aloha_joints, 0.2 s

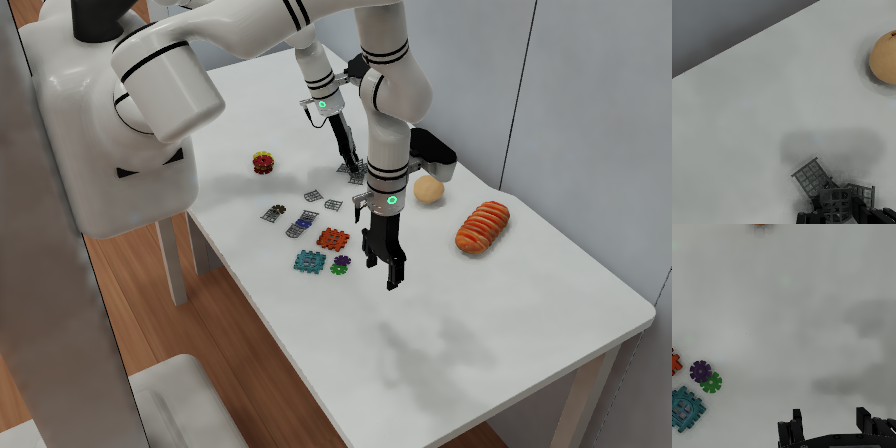R joints 102 68 -42 98 -28 16 22, 291 -248 122, 1 0 -100, 0 -100 0, 54. L joints -61 -103 137 33 100 45 -171, 481 136 29, 27 -17 -95, -53 -85 0, 32. Camera -185 -890 909, 39 65 -65, 86 -52 0
[-1.073, -1.795, 2.391, 0.570, 1.748, 0.787, -2.984, 0.51, 1.783, 1.185, -0.738, 1.719, -0.495, 0.282, 0.385, 0.87]

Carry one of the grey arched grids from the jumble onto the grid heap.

[-1.095, -1.722, 2.420, 0.727, 1.771, 0.883, -3.070, 0.70, 1.783, 1.185, -0.738, 1.719, -0.495, 0.282, 0.385, 0.87]
